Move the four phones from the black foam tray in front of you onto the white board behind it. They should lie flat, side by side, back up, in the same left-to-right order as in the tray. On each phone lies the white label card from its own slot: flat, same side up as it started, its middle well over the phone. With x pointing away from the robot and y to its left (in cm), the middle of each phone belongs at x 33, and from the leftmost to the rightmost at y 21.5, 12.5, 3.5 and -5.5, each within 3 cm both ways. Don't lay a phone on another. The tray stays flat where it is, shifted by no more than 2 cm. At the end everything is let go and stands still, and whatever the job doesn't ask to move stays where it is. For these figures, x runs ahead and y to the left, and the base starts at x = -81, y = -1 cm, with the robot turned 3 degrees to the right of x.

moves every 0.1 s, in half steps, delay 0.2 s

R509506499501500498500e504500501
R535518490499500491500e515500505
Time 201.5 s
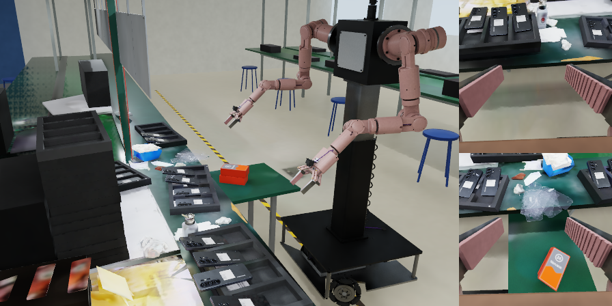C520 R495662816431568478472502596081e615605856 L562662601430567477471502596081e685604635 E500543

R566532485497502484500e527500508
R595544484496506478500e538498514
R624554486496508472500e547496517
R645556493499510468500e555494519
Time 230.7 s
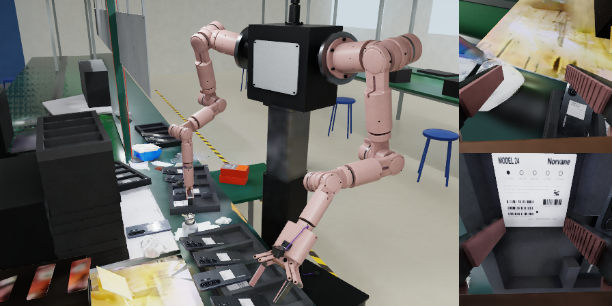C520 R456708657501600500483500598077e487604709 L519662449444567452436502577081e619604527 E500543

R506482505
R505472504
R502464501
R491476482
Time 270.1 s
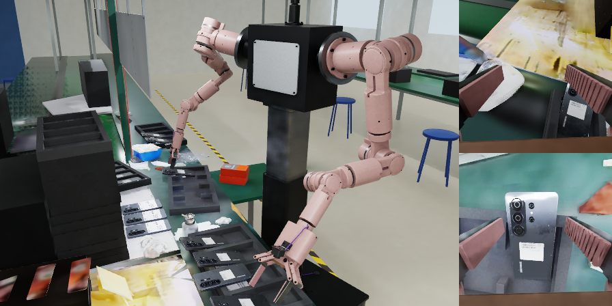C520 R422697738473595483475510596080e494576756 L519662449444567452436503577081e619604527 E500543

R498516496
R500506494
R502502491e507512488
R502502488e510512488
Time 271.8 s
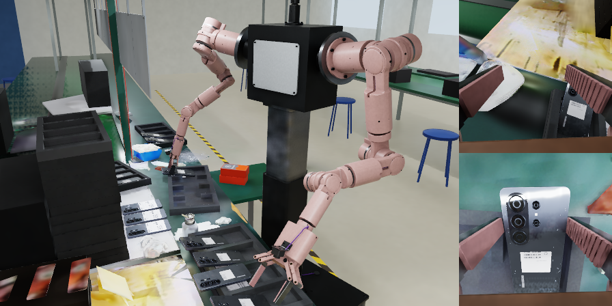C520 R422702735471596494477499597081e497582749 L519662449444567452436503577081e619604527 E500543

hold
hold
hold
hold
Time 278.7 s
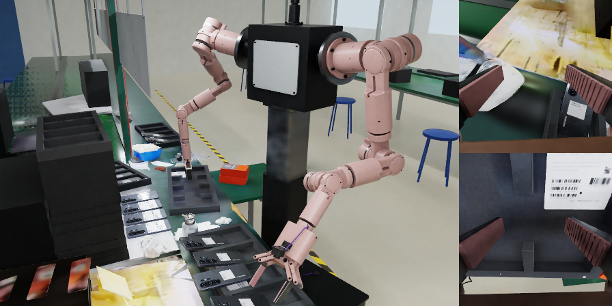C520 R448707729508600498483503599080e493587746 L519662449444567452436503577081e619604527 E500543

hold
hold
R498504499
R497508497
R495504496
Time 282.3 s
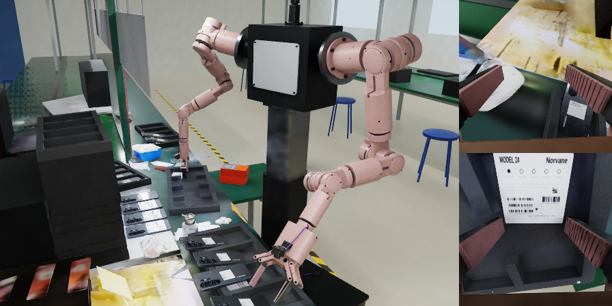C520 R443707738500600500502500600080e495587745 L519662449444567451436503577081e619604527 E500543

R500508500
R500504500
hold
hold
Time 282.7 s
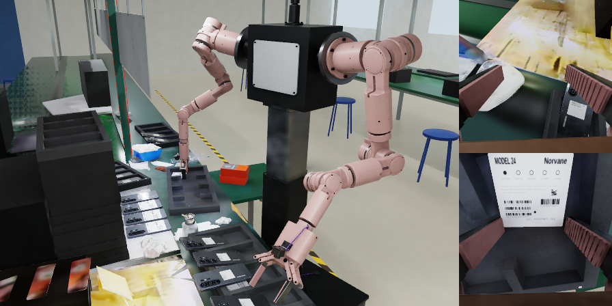C520 R442708738500600500502500600080e495587745 L519662449444567451436503577081e619604527 E500543

hold
R501498498
R503496500
R501498498
R501500496
R501502496
R501504498
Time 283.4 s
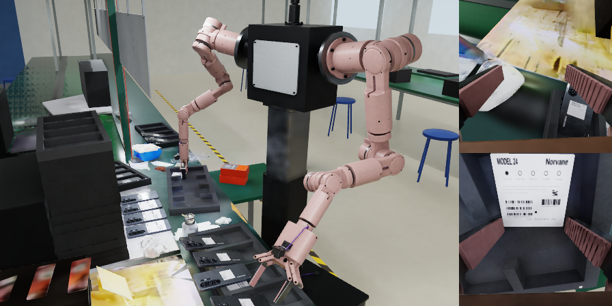C520 R442708738499600500502500600080e495587745 L519662449444567451436503577081e619604527 E500543

hold
hold
hold
hold
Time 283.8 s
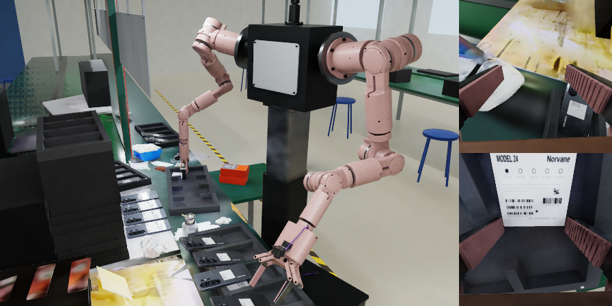C520 R443709737500600500502500600080e495588744 L519662449444567451436503577081e619604527 E500543

hold
hold
R500498500501500498494
R500498500501500498494
R500500500500500500495
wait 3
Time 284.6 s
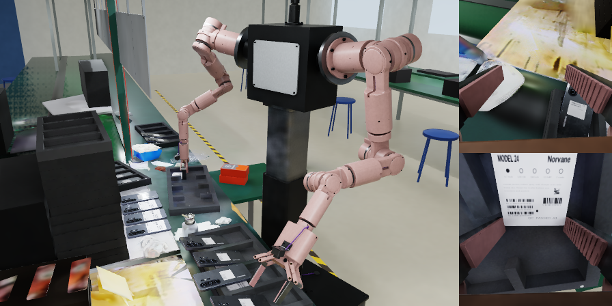C520 R443708737500600500502500600078e495588744 L519662449444567452436503577081e619604527 E500543

R500500500500500500507
R500500500
R500498500
R500496500
R502496501
R502496501
R502488504
R505482507
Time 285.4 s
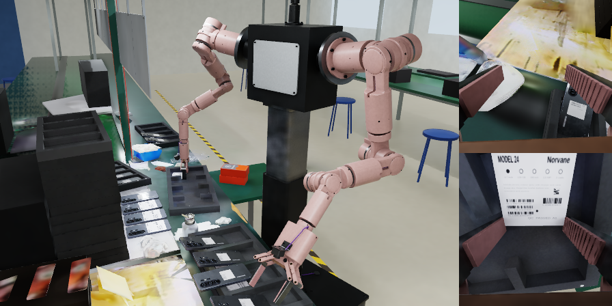C520 R443708737500600500501500600077e496587745 L519662449444567452436503577081e619604527 E500543

R503472505
R502462504
R489474488501494498500
R478492473501488498500
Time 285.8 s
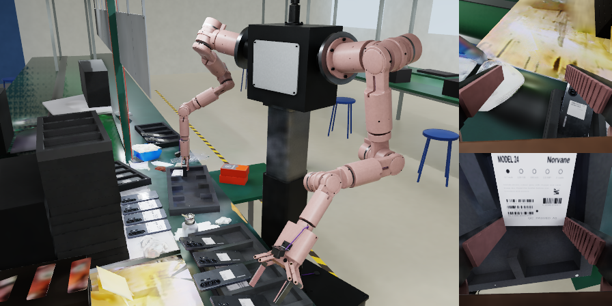C520 R444702737500600500502500600077e496586747 L519662449444567452436503577081e619604527 E500543

R468494460500484500500
R463492451500482500500
R465496455500482500500
R470500464500484500500
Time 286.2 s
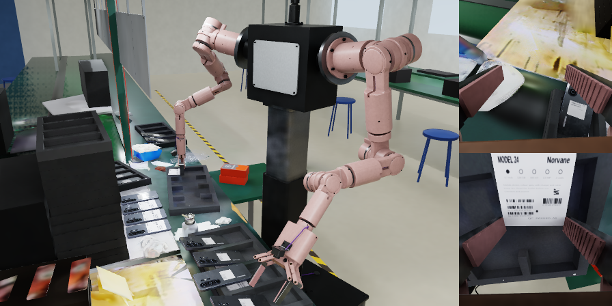C520 R438700730501600501491499600077e492586747 L519662449444567452436503577081e619604527 E500543

R483508480500492500500
R491516492
R497518497
R498518499
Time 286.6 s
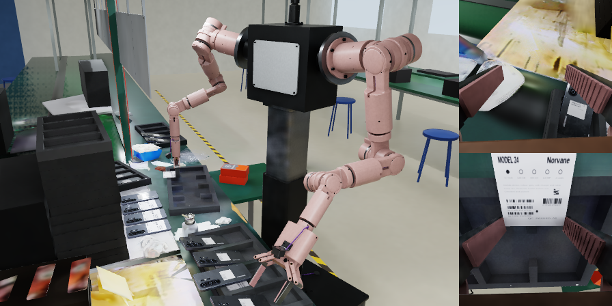C520 R433702725501600500483500599077e487589745 L519662449444567451436503577081e619604527 E500543

R500510500
hold
hold
hold
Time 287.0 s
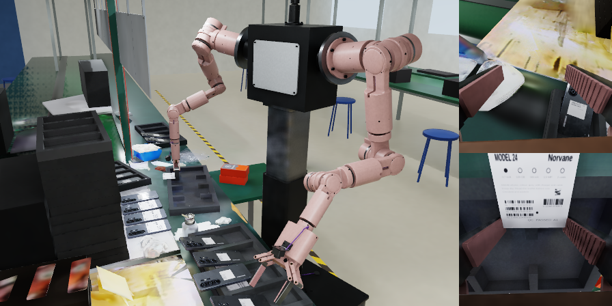C520 R433704725501600500484500599077e486589744 L519662449444567451436503577081e619604527 E500543

R500476500501500498490
R500454500
R499450473502500501494
R501448446502500501494
R500466413499498502494
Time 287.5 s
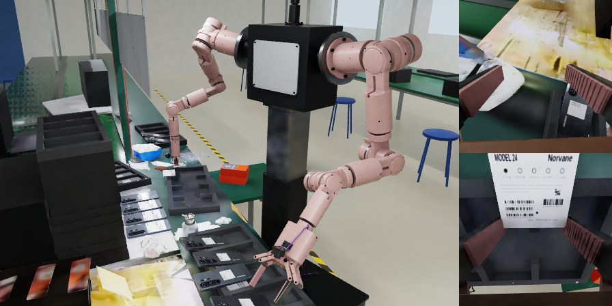C520 R434697723501600502484499599076e486589745 L519662449444567452436503577081e619604527 E500543

R498484394499498502504
R497486380
R494488383
R472494387500494500500
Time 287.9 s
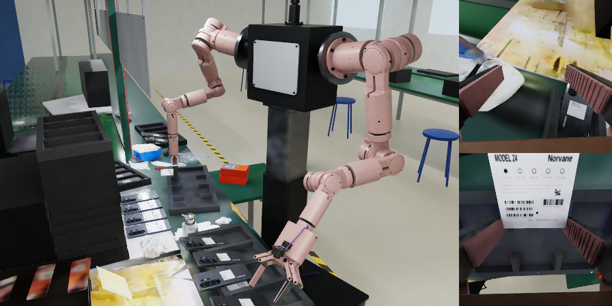C520 R434691702501600502483499599076e483594737 L519662449444567452436503577081e619604527 E500543

R450498395500488500500
R427504415498482499500
R410510430500478497500
R422514450501482498500
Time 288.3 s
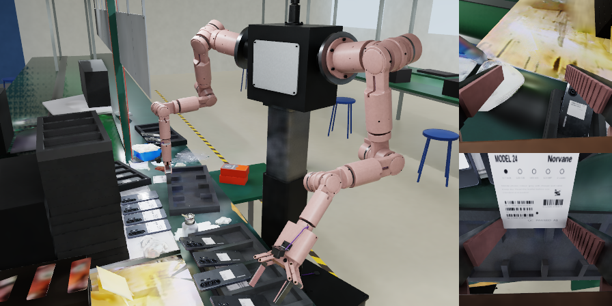C520 R425691680502600501474499597076e471601723 L519662449444567452436503577081e619604527 E500543

R443516465500484500500
R465526476500492500500
R481538489
R495538496
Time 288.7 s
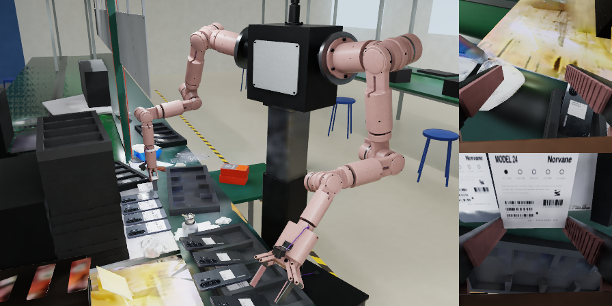C520 R412696672502600502464499593076e458602713 L520662449444567451436503577081e619604528 E500543

R500534500
R502518501
hold
hold
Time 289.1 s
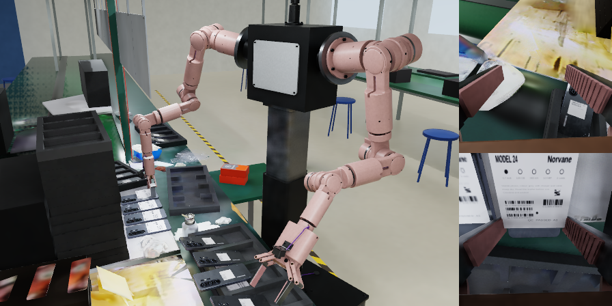C520 R411702672503600502464499593076e457602709 L520662449444567451436503577081e619604528 E500543

hold
R500500500500500500514
R500500500500500500506
R500476500
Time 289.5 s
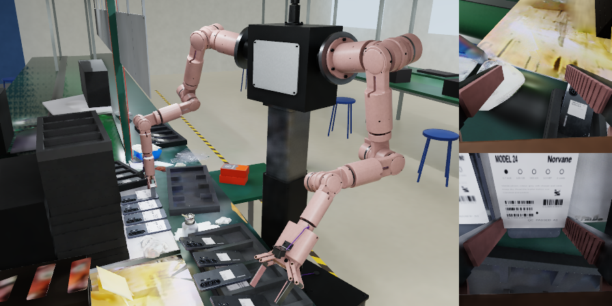C520 R411702672503600502464499593077e457602710 L520662449444567451436503577081e619604528 E500543

R500452500
R510436522498500506500
R525430539495500512500
R544440569494502516500
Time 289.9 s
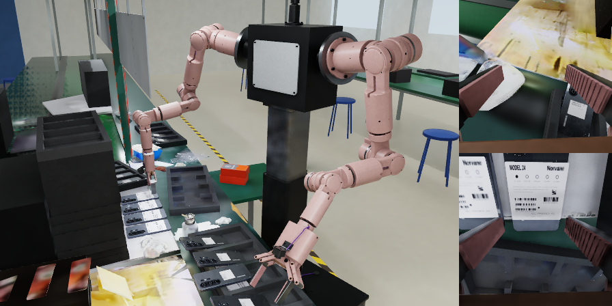C520 R412693672501600501464499593080e460601716 L520662449444567451436503577081e619604528 E500543

R554454582493504520500
R547468569496502515500
R535484551499500507500
R513490522
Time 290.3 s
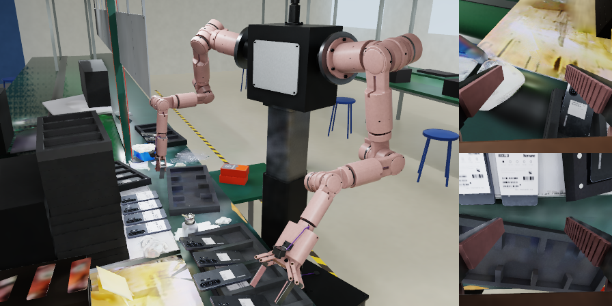C520 R422683687489599497466499594080e474597733 L519662449444567452436503577081e619604528 E500543

R506498508
hold
hold
hold
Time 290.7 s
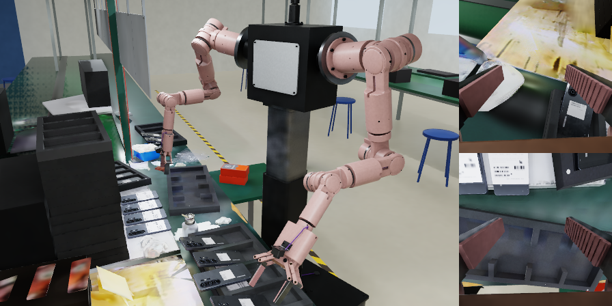C520 R423681690487599496465499594080e480594738 L519662449444567452436503577081e619604527 E500543

hold
hold
hold
hold
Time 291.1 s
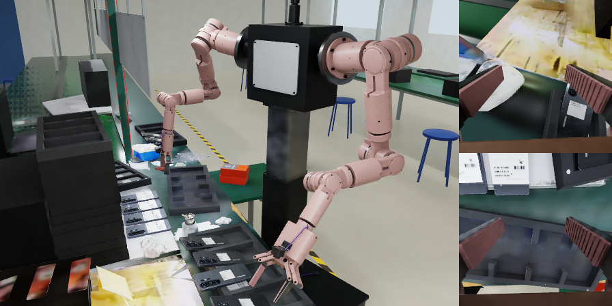C520 R423681690487599496465499594080e480594738 L519662449444567452436503577081e619604527 E500543

hold
hold
hold
hold
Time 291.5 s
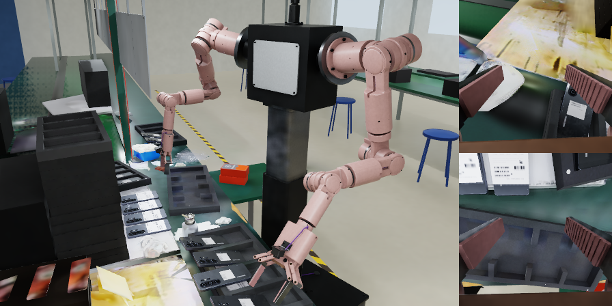C520 R423681690487599496465499594080e480594738 L519662449444567452436503577081e619604527 E500543

hold
hold
hold
hold
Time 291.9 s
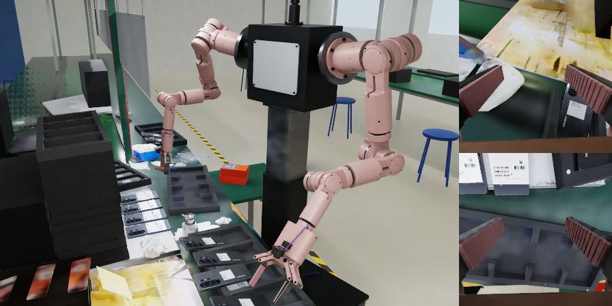C520 R423681690487599496465499594080e480594738 L519662449444567452436503577081e619604527 E500543

done
